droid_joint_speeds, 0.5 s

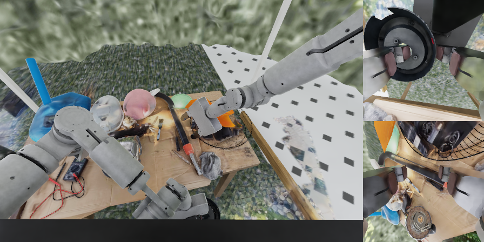R joints 17 99 104 79 -7 0 73, 617 -42 811, 42 26 -87, -74 -46 -50, 101. L joints 10 107 34 -102 -66 54 38, 191 -61 628, -2 -17 -98, -20 97 -16, 62. Torso joints 300. Base. Head 0 50. Camera 62 -2 1522, 65 0 -76, 0 -100 0

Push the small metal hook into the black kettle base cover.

[0.00, 0.01, -0.02, 0.04, 0.01, -0.11, 0.04, 0.00, 0.10, -0.02, -0.01, 0.02, 0.09, 0.07, 0.02, 0.40, 0.000, 0.000, 0.000, 0.000, 0.00, 0.00]
